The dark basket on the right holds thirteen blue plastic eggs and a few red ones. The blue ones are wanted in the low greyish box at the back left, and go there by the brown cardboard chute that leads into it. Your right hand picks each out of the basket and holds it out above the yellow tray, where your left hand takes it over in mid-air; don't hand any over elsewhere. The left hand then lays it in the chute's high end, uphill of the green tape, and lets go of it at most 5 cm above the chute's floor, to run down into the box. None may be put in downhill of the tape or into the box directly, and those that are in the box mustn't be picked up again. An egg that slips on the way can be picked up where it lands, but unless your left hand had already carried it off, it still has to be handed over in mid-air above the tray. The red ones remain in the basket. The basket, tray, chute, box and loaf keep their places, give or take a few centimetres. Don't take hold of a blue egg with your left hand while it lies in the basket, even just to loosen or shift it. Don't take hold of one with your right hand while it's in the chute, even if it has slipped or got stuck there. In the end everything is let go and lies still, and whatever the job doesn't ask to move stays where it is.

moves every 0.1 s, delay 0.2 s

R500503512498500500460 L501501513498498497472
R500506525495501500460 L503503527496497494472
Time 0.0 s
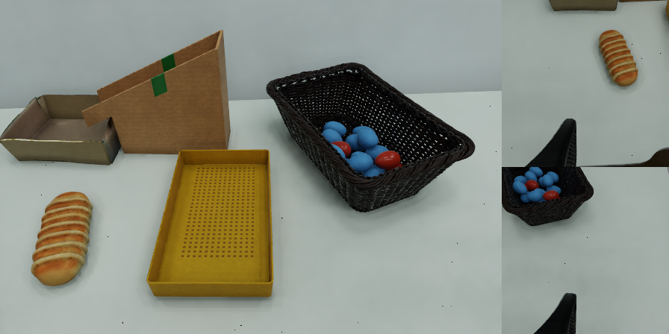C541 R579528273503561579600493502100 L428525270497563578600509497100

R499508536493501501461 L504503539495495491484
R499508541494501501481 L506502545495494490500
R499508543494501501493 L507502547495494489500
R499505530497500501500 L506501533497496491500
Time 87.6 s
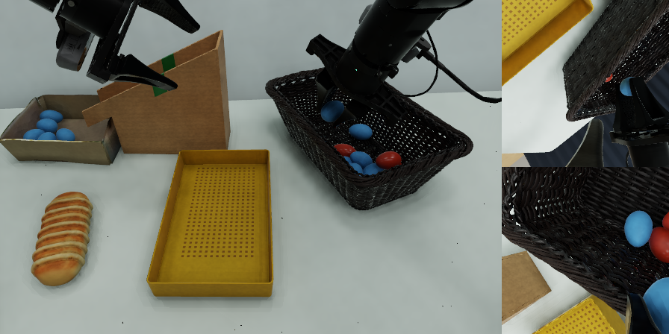C541 R526575363479589540567543439026 L478550359572568517534445576074

R463480489512479506490 L504497492497496492500
R463480488512479506490 L504497491497496491500
R463480488512479506490 L504497491497496491500
R463480487512478506490 L505497492497496491500
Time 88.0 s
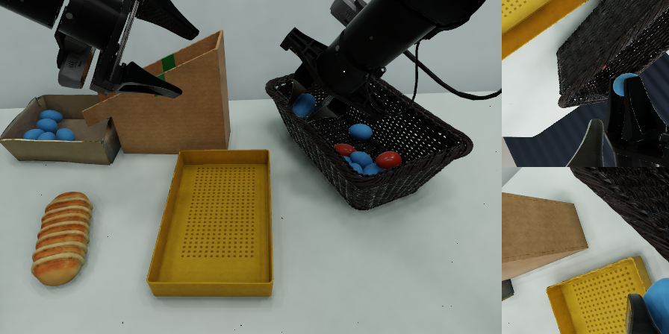C541 R513570359460581544575556465026 L479551356577561517523448582074

R462480486512478507490 L506497492496496491500
R461480484511477508490 L506497492496497491500
R460479483511477508490 L507497492496497491500
R459478483511477508490 L508498492496497491500
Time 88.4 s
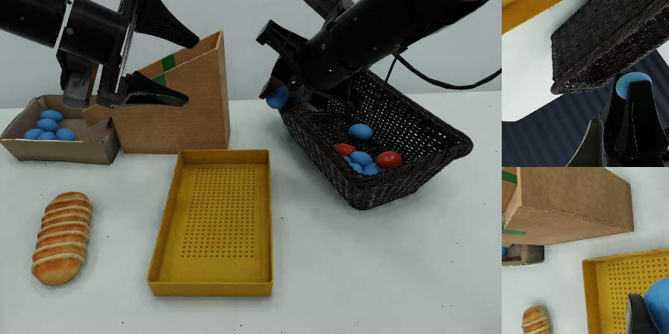C541 R503564357447572545577563490026 L480552354581555519513451586074

R470484487508483506490 L506498494498498494500
R472484489507484506490 L507499495499499496500
R473484490507485506490 L508500496
R473485490507485506490 L508500496500501497500
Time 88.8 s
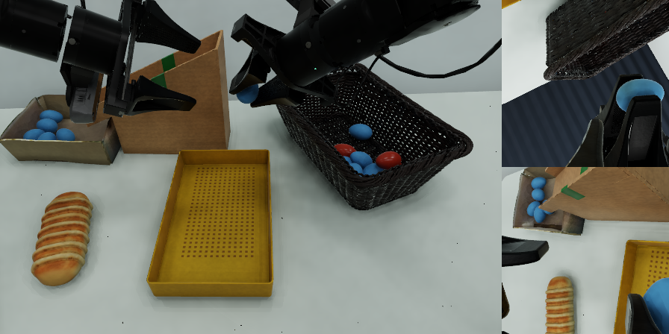C541 R494560354434564539573567512026 L482553352584550521505455589074

R478488492505489506490 L507500496
R480489492503491505490 L506501497
R482489493502493504490 L507501497
R482489493502493504490 L507501497
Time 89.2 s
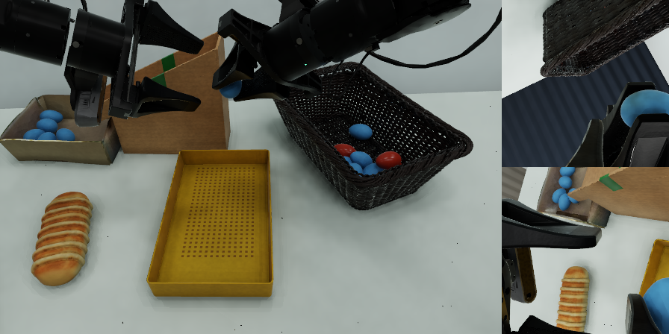C541 R490557352428560535569568524026 L483553352585548521503455589074

R482490492502493504490 L507501497
R483491492502493504490 L506501497
R484491492503493503490 L506502498
R484491492503493503490 L506502498
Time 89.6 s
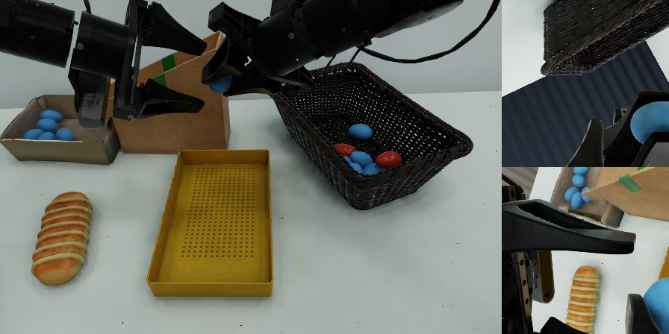C541 R486555352426558534566569528026 L484553351586547521503456590074

R486492493502494503490 L505502498
R488494494501495503490 L504501498
R490495494501495503490 L503501499
R491496495500496502490 L503501499
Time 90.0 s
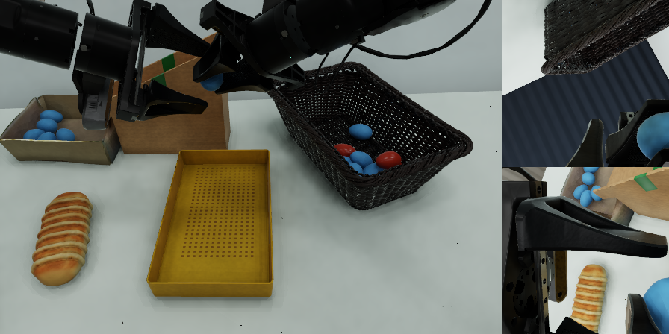C541 R484553351424556532565569532026 L485553351586547520503456590074

R492496495500496502490 L502501499
R492495495500496502490
R493496495500497502490
R495498497
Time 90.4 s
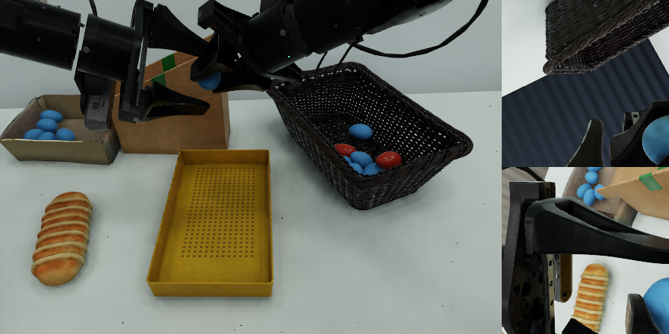C541 R483553351423556532564569533026 L486553351586547520504455589074

R498500498
hold
hold
hold
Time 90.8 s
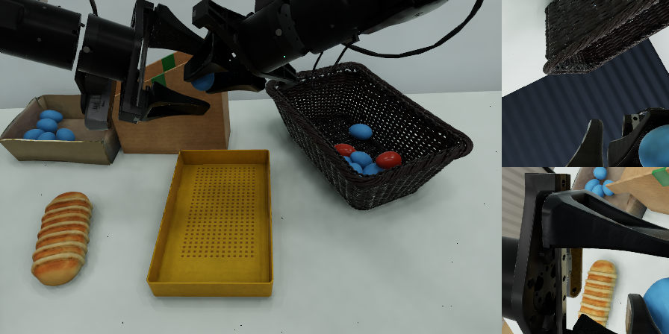C541 R482552349422555529562570535026 L486553351586547520504455589074

L500500500500500500460
L500500500500500500460
L500500500500500500460
L500500500500500500460
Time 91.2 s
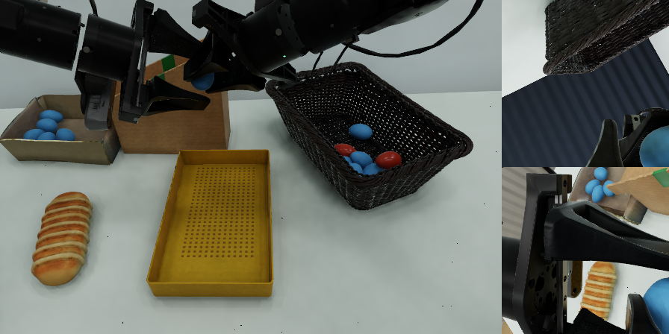C541 R482552349422555529562570535026 L486553351586547520504455589061

L501500499500500500464
L501500499500500501464
L501500499500500501464
hold
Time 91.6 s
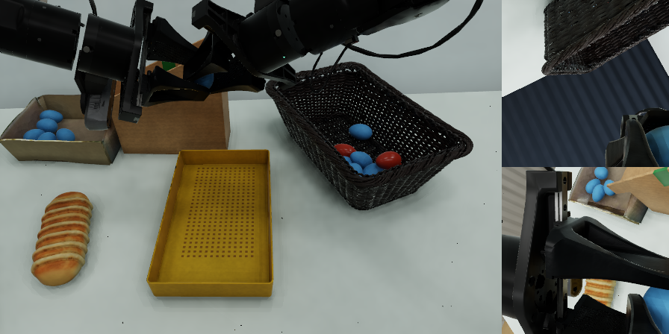C541 R482553349422555529562570535026 L486553351586547520504455589037

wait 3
R501498501500500500519
R502498500500500500519
R505495498500500500513 L497498500501502501490
R508493496 L493495502503502503490
R518490495501497497500 L488492510507505508490
